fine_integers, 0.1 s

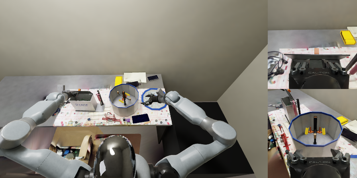R 569 -163 256, 43 63 -64, 82 -57 0, 84. L 664 436 282, 72 -6 -69, -8 -100 0, 38. Camera -51 -62 1164, 64 -2 -77, -5 -100 -2
56878,-16322,25587,-22441,-11836,-10499,8429,66424,43585,28219,28568,-1183,12158,3757

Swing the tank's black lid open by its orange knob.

56874,-16327,25575,-22443,-11835,-10496,8492,68576,43072,26996,28334,-1264,12500,3820
